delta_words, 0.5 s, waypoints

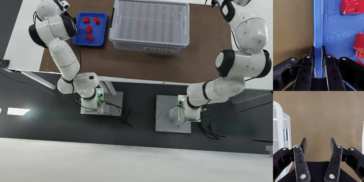R 565 870 840, 1 96 29, 99 2 -10, 56. L -517 1146 878, 30 95 -3, 95 -31 -7, 14. Camera 1180, 1 97 26, 100 -1 0

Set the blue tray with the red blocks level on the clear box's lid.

R right 0 close 1 L right 23 up 199 near 3 tipaway 0 close 14
